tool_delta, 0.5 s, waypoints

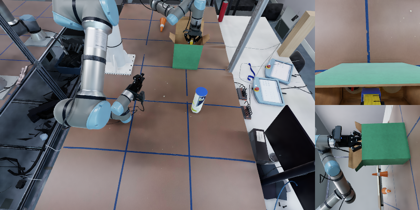R -103 787 784, 45 0 89, 0 100 0, 35. L 265 774 1129, -3 100 1, -99 -3 11, 23. Camera 995, 0 82 57, 100 0 0

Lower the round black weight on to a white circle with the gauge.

R500500500500500500501 L498502472500500500477
